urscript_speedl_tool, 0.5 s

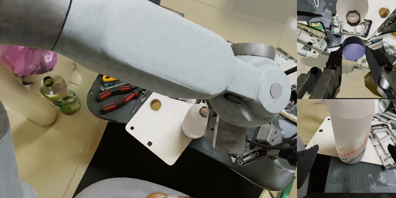R 200 818 177, -82 43 38, 43 0 90, 92. L 141 667 219, 5 96 29, -99 1 15, 31. Camera 1235, 0 95 31, 100 0 0

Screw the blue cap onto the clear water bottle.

speedl(in_tool([0.002, 0.000, 0.110, 0.00, 0.00, 0.00]), a=5) # right
rq_move(0) # right
speedl(in_tool([0.000, 0.000, 0.000, 0.00, 0.00, 0.00]), a=5) # left
rq_move(222) # left
